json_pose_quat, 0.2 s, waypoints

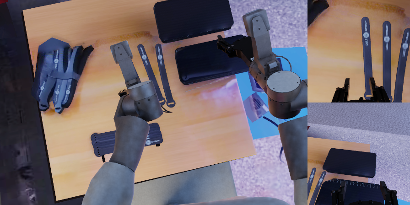R 460 -236 212, 78 12 -62, 16 -99 1, 70. L 408 46 41, 36 5 -93, 17 -98 1, 41. Camera 135 37 1205, 19 -4 -98, -19 -98 0
{"right": {"position": [0.460, -0.236, 0.212], "rotation": [0.031, -0.896, -0.073, -0.436], "gripper": 0.070}, "left": {"position": [0.408, 0.046, 0.041], "rotation": [0.011, -0.979, -0.087, -0.182], "gripper": 0.041}}

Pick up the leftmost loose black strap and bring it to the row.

{"left": {"position": [0.414, 0.033, 0.038], "rotation": [0.014, -0.979, -0.085, -0.183], "gripper": 0.040}}
